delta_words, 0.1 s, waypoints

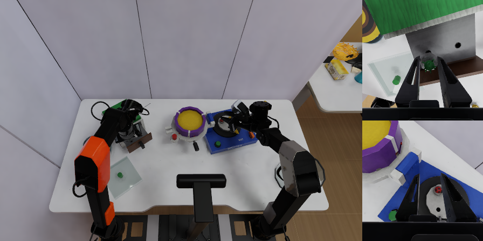R 209 777 516, -64 46 61, 67 -4 74, 31. L -209 806 413, -10 97 23, 93 0 38, 25. Camera 943, 2 85 53, 100 -2 0

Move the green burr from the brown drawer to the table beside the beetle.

R right 27 down 22 near 13 tipnear 3 ccw 2 tipright 2 open 1 L right 5 up 26 away 2 tipright 1 close 25
